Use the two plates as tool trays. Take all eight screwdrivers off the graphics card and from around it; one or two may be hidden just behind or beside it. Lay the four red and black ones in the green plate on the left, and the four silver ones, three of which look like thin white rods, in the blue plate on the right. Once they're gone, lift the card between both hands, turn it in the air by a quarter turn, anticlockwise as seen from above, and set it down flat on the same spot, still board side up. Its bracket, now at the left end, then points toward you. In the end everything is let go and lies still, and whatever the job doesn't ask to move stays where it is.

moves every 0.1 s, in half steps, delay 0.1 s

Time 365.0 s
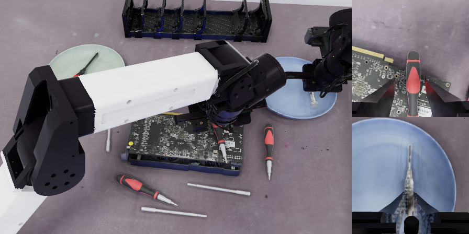C554 R578649381500592540600501497011 L520645354500590544598492517039

R502514502 L506514503
R502510500 L506510501
R502506498498500500514 L506506499498504498461
R501504496500500500511 L504506499498504498461
R501502496500500500508 L504506499498502498476
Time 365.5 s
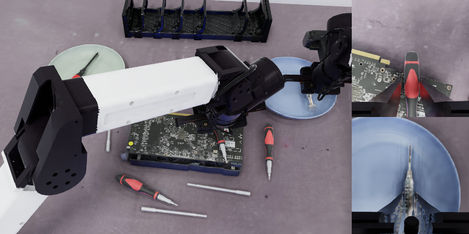C554 R578651381500592540600501497017 L521646354501590544598491516022

R501502496 L502504498498502500481
L502504498498502500481
L502504498498502500481
R499470496 L492480503
R497444494500498500500 L485458508
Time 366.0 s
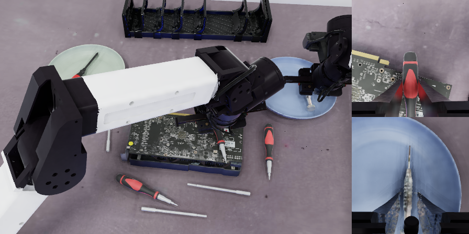C554 R578650381500592540600501497021 L521646354501590543598491515020

R488432485500484500500 L465452523500506500490
R479436476498472500500 L450452535504510499490
R465454462496464499500 L443466542506512499490
R458466453498464498500 L445480541506514501490
R451484446498462500500 L447486541506514501490
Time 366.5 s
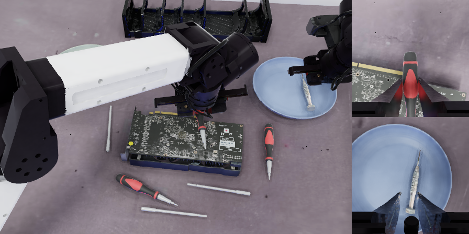C554 R574636375493591540599501516021 L509641360503591542599493509020

R447496444498462500500 L449484541506514499490
R447502444498462500500 L449484541506516499490
R449500446500462500500 L447484543506516499490
R449500448502462500500 L445484543506514501490
R449500448502462500500 L447484541506514501490
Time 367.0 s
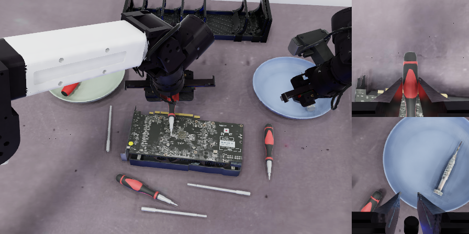C554 R563636362482592535591501542021 L496641368506591541600494499020

R449500448500462500500 L447486541506516499490
R447500448500462500500 L447486541506516499490
R447500444500462500500 L447484543506516499490
R448500442498464500500 L447484541506516501490
R448500442498464502500 L447484541506516501490
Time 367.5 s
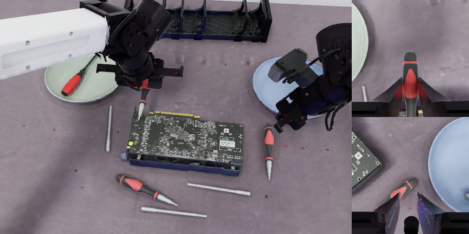C554 R551636350473592529574500567021 L482641376510591540599495488020

R448502442498462502500 L447484541506514501490
R448502440498462500500 L447484541506514501490
R448500440498462500500 L445484539506516501490
R448500440498464502500 L445484539506516499490
R448500440498464502500 L445484541506516499490
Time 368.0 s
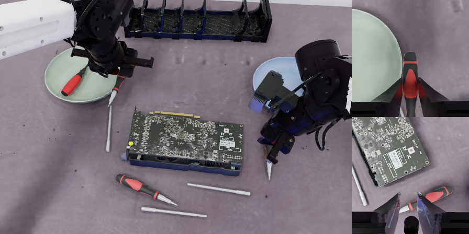C554 R539636337466592520552500586021 L468641385513591539597496477020

R450502440498464500500 L449484541506516501490
R455502445498466500500 L454486538506514501490
R469502460498476502500 L471490526504512501490
R476508469498482502500 L476496521504508499490
R478514471498486500500 L478500521504506499490
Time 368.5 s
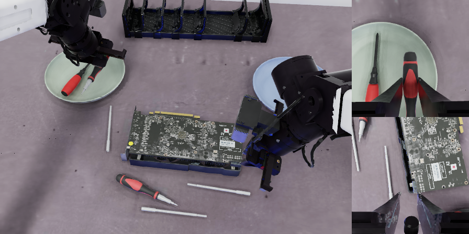C554 R530636326462592511530500596021 L456641392515591539595498469020

R479514474498488502500 L483500522504506499490
R483510480498490502500 L483498522506504499490
R486508484500492502500 L488494520506504499490
R486508484498492502500 L492494517506504499490
R486506486498492502500 L492494515504504499490
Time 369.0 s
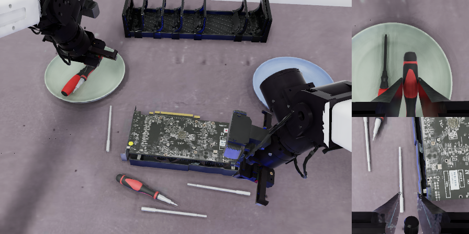C554 R526639322461592508522501598021 L451643394516591538594499465020

R486506486498492502500 L490492517506504497490
R488508483498494500500 L490494517506502497490
R490508487 L494492515
R495504493 L499492510
R498500496 L503488510
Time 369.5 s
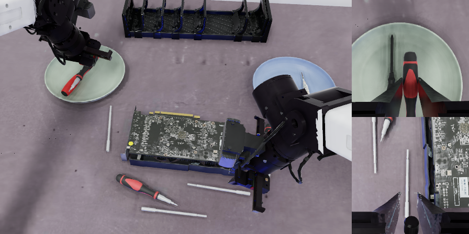C554 R524641319461592506517501599021 L448644396516591538593498464020

R499500494 L503488510
R499500494 L503490508
R499500494 L503488508
R499500496 L503490508
L503492506
L501494504
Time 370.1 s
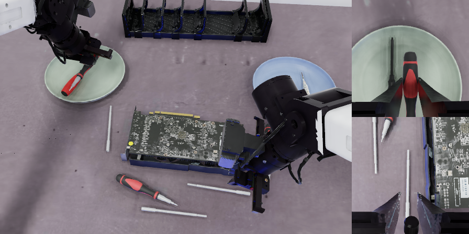C554 R524641319461592506517501598021 L449644397517590539593498463020

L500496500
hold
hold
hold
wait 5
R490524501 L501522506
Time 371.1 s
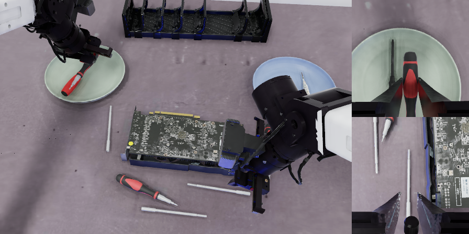C554 R524641319461592506517501598021 L449643397517590540593499463020

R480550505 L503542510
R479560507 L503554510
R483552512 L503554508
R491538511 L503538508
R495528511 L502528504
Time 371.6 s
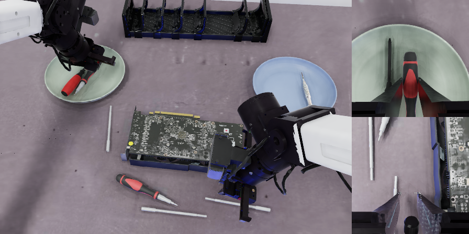C554 R520651319460592504517503599021 L449651399517590540593499463020

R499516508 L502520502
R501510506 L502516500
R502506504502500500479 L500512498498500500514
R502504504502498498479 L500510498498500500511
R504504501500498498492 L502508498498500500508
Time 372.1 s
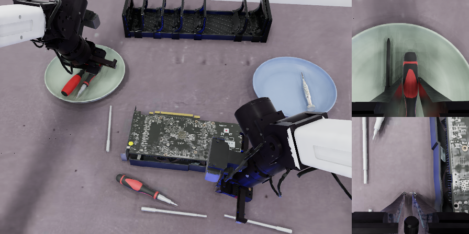C554 R519654320460591505517502599004 L450653399517590541593499463025

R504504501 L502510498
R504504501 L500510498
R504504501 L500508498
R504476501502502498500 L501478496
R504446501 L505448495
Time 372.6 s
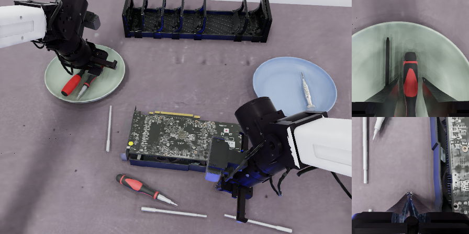C554 R520654320460592505516502599000 L450654399517590540593498463030

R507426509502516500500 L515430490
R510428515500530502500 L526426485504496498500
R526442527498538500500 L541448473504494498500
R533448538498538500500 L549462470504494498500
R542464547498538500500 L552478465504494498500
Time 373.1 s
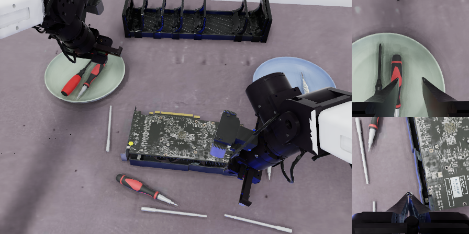C554 R523640324462592512533501594000 L456641395519589541593496464030

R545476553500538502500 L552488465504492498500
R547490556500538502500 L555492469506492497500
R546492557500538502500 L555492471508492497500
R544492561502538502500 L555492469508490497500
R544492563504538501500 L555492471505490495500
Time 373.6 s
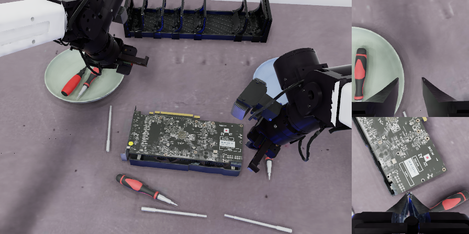C554 R535636337468592522562502579000 L472640385520587544594495467030

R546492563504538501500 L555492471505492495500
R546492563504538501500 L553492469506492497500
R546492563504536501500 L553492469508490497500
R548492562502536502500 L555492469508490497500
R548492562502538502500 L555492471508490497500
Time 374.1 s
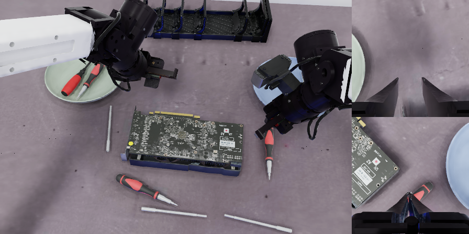C554 R546636349475592530580502560000 L485640378521586547595493471030

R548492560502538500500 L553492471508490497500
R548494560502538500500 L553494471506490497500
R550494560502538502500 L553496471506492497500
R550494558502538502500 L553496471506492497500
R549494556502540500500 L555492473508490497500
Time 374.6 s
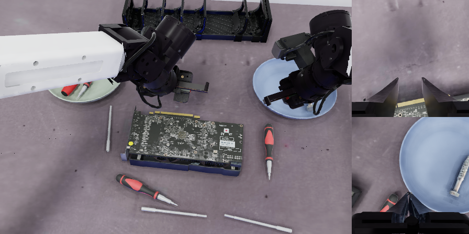C554 R557636363485592536594502535000 L500639369522584550596491474030

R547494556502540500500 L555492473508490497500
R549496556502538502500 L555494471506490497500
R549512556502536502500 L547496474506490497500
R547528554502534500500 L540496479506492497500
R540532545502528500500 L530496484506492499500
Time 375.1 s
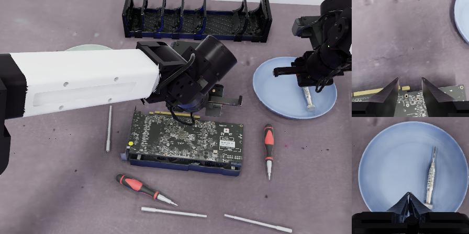C554 R569639377497592538600501504000 L515639360523581554597488478030

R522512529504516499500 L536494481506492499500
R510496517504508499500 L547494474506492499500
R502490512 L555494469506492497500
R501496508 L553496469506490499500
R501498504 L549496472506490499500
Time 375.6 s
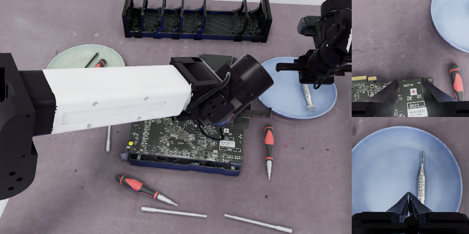C554 R572641380499592539600502498000 L527639354523579556597486480030

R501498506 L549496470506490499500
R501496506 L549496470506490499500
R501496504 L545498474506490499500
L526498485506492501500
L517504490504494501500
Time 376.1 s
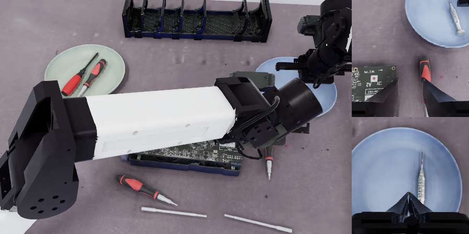C554 R572641380500592539600501497000 L541638345523577559597483484030

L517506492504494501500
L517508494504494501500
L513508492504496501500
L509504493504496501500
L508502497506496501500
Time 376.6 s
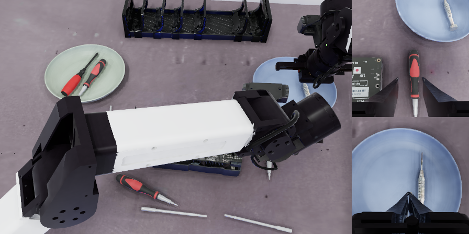C554 R572641381500592539600501497000 L546641342523577560597482485030

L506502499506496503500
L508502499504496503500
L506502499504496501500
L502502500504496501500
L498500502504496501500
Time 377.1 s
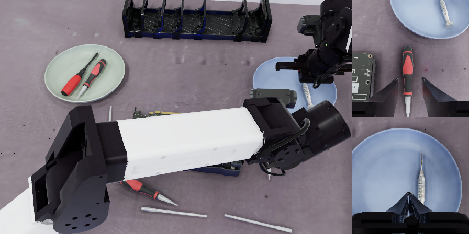C554 R572641381500592539600501497000 L549642341523576561597482486030

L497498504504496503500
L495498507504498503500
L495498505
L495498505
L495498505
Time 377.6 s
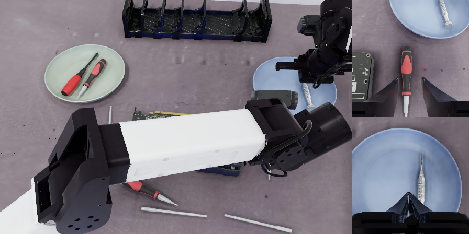C554 R572641381500592539600501497000 L549642341522576561597482487030

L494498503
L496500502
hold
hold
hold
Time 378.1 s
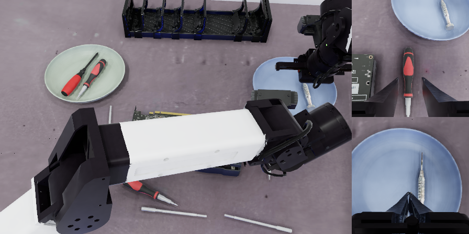C554 R572641381500592539600501497000 L548642341521575562598483487030

L506524515
L510548531
L512562533
L512556531500502498500
L514536518
L513524508499504496500
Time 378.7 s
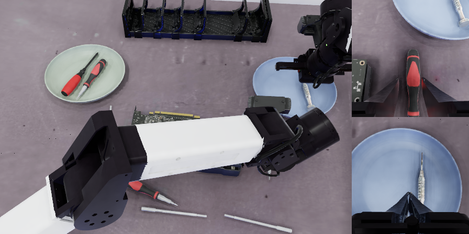C554 R572641381500592539600501497000 L550653347520575563598485486030

L508516501
L504514501
L504510499498500498470
L504508499498500498470
L502506500498500498481
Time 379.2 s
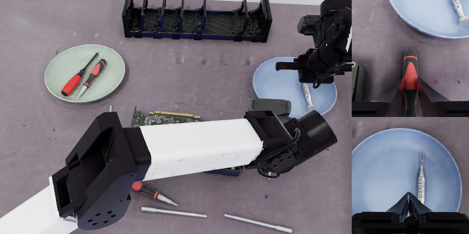C554 R572641381500592539600501497000 L550654348521574563598484485019

L502506500498500498482
L502506500498500498482
L500478500
L498450500
L487428506498502500490
L477418513500504500490
L463428523
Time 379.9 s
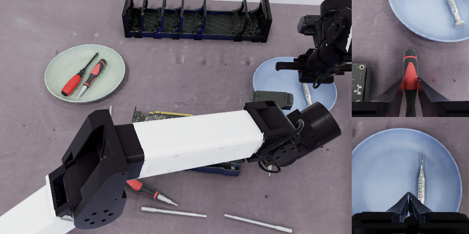C554 R572641381500592539600501497000 L549648347521576562598485485019

L449446529502506500490
R494484485 L442470532502506502490
R488466471 L442478534502506500490
R482470454500486500514 L444482533504506499490
R477486442498472500506 L444484533504508498490
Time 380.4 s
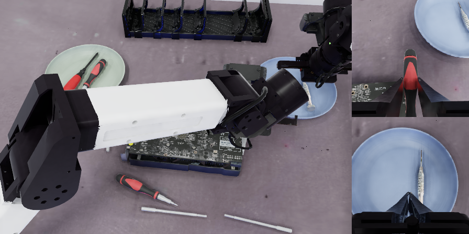C554 R571637377500592540600501498002 L535640354520576561598488482019

R472500437498464500506 L444484533504508498490
R470500439500462500500 L444484535504508498490
R471500443502462500508 L444484535504508498490
R471500443502462500505 L444486535504508498490
R470500441500462502508 L444484535504508499490
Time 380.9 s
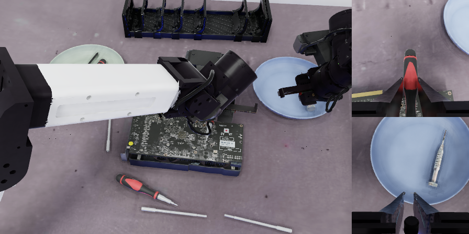C554 R565636362490592538597501523012 L518640362522577561597490478019

R468500442500460502506 L444484535504508499490
R468500440500460502509 L444484533504508499490
R468502438500460500507 L444486533504508498490
R468502436500462500505 L444484533504508498490
R468502436498462502500 L444484535504508498490
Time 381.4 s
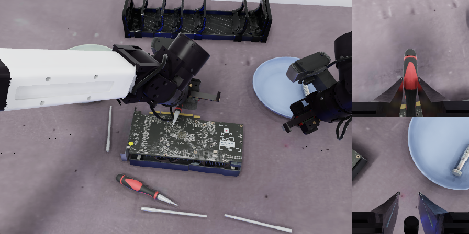C554 R559636347480592534587500550025 L502640370522577560596492474019

R468500436498462502500 L442484536506508499490
R467500434498460502500 L442486534506508499490
R467502432498460502500 L444484533504508499490
R469502431498460502500 L444484535504508499490
R469502431498462502500 L444484533506508499490
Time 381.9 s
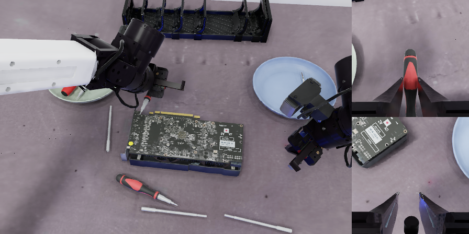C554 R553636332472592527569500572026 L486640377523577559595495471019

R467500434498462502500 L444484533506510499490
R467500432496462502500 L444484533506510499490
R467500432497460504500 L442484536506510499490
R469502429497462504500 L444484533504508499490
R470502435499464504500 L449484531504508499490
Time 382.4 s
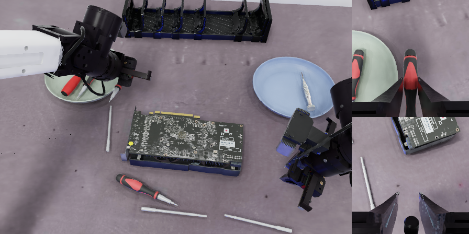C554 R547636317466592518546500589026 L470641385523577559595497467019

R478502452499474504500 L471484522506508497490
R481508462497480504500 L480486519506508497490
R482514466496484502500 L482490518506506497490
R484514468497486504500 L482492516504506498490
R487512473499488504500 L484494516504504498490
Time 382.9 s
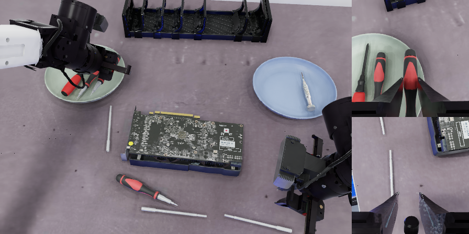C554 R543638308463592511530501595026 L460641390523577559594498465019

R487508479501490504500 L490494513504504498490
R488506481499490504500 L494492513506504497490
R488506483499490504500 L494490513505504495490
R488506481499492504500 L494490513505504495490
R488506481499492504500 L495494511504504498490
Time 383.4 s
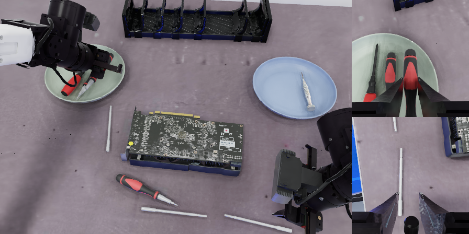C554 R542641304463592509524500597026 L456642392524577559593499464019

R490504485499494504500 L497494508
R493500489499496504500 L503492508
R493498493 L505488505503504496490
R493498493 L507488505503504496490
R493498493499496504500 L507486505
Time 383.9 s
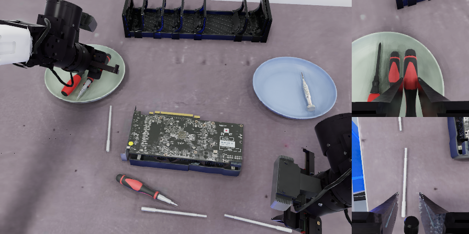C554 R542641303463592508522500598026 L455643392524577559593499463019

R493498493 L507486505
R495500495 L507488505
R498500496 L505488505
L503490506
L502492504
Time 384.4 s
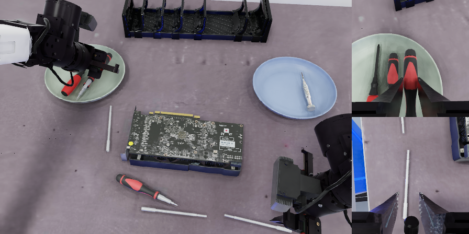C554 R541641302461592507521501598026 L455642393526577559593498462019

L502494502
L500496502
L500498500
hold
hold
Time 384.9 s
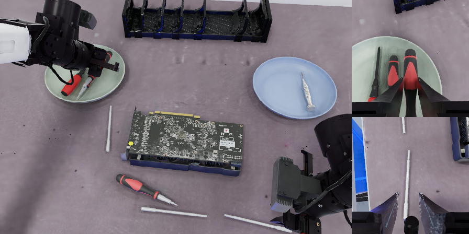C554 R541641302461592507520501598026 L455641393526576560593498462019

hold
hold
R494524501500502500500 L501518504
R488548500500506500500 L503534506
R486556504500506500500 L503546506
R489552509502506500500 L502548504
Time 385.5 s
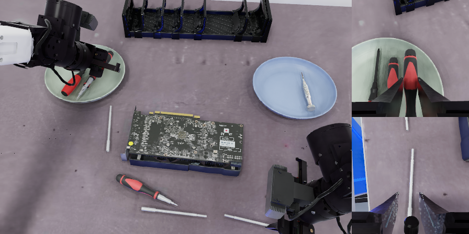C554 R539647301460592506521503598026 L456644394526575560593498462019

R495538511504506499500 L502538504
R499526510504504498500 L502532504
R501514508 L502526502
R503508506 L500524498
R504506501502502498488 L499518496
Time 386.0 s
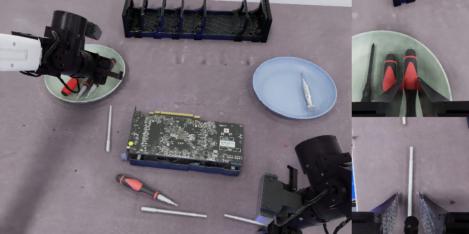C554 R538654302460591508523502597026 L456650395526575560593498462019

R504506501500504498488 L499516496
R506506497499502496480 L499514496498500500514
R506506497498502496485 L499512496498498500511
R506506497 L499510496498498500508
R506504497 L499512496
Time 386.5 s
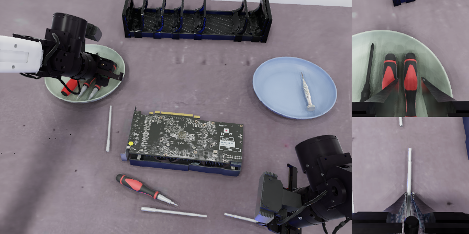C554 R537654303459591509523500597005 L456651396527575561593498462029

R504504498 L497512494
R504504498 L498510496
R504494498 L498494496
R504486498 L498480498
R504472498 L500458498
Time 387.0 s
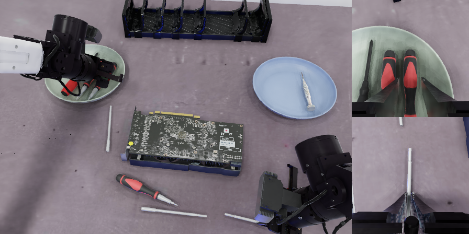C554 R538654302460591508524501597005 L456652395526576560593497463029

R499456504 L502436504
R493464507504500503496 L501452504
R491482507505500505496 L500480500
R491490507503498506496
R491490509505498505496
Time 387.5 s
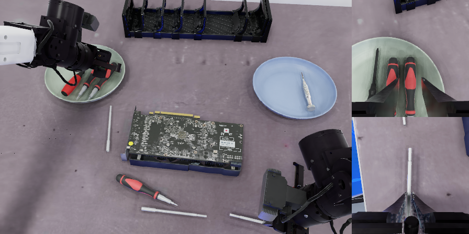C554 R539650301463593507525503597005 L456644395526576560593497463029

R491490509505498505496 L500496500
R491490511505498505496 L500496500
R491492509505498505496 L500496500
R493494507 L500496502
R497496504 L500496502
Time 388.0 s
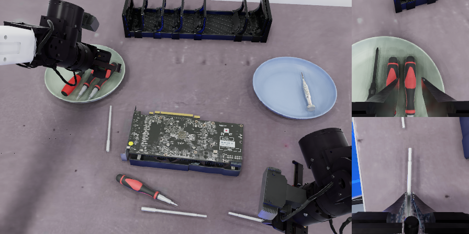C554 R538649302461592508524502597005 L456644395526576560593497463029

hold
hold
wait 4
R502472504 L504484483500502502500
R503446508500502500496 L510466466
R511442521498516500496 L516474450499518504500
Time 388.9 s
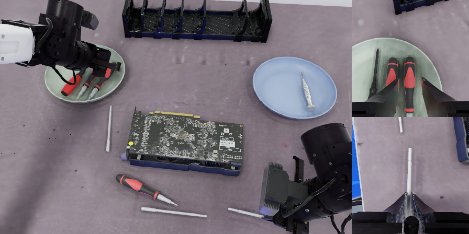C554 R538645304461592509524500597005 L457641394526575560593498462029

R518454530496528501496 L515494442495532509500
R526470543496534499496 L514508438491540511500
R531482553496536499496 L518508437493542511500
R534494560496536499496 L520508437495544511506
R532498564498536498496 L520510435495544511506
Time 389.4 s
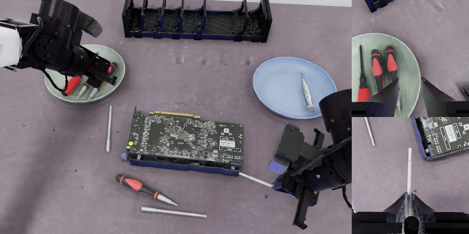C554 R543636314462591517544502590005 L460638381535578551581502442030

R533500566500536498496 L520508435495544511505
R535500566500538498496 L520508435495544509500
R535502566500538498496 L520508435495544509500
R533502566500538498496 L520510433493544509500
R533500566500538498496 L520508433493546509505
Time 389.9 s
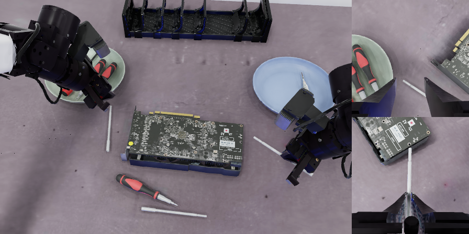C554 R550636330468591525567503575005 L464638367543583537558506419036

R535500568500538498496 L518508433495546509505
R537500568499538496496 L517508431495544509500
R535502566499538496496 L517508431493544509500
R535500566502538498496 L517508431493544509500
R537502566500538498496 L517506431493544509500
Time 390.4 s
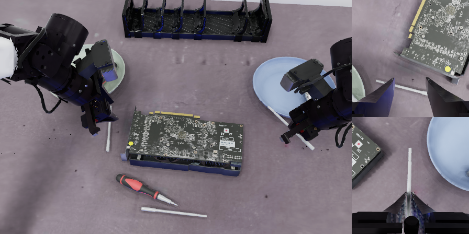C554 R556635346477592533584502554005 L468639353545587519528507404041

R537500566500538498496 L517504431495544507500
R537502566500538498496 L517504431493544507500
R537502566500540498496 L517504431493544507500
R537502566500540498496 L515506432493544509500
R536504562500538498496 L518502433495542507500
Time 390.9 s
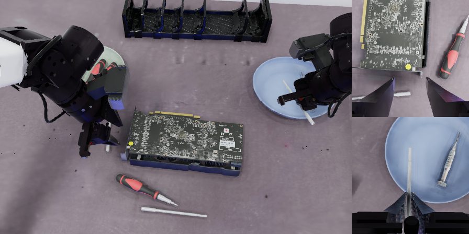C554 R563635362487591538596502528005 L471639338542591501494504400041

R535506554498536498496 L516502437495538507500
R527506535498526498496 L508502455495528505500
R522514527498520498496 L503508463497522504500
R519520526498518496496 L504512467496518502500
R519522524498516496496 L504514467496516502500
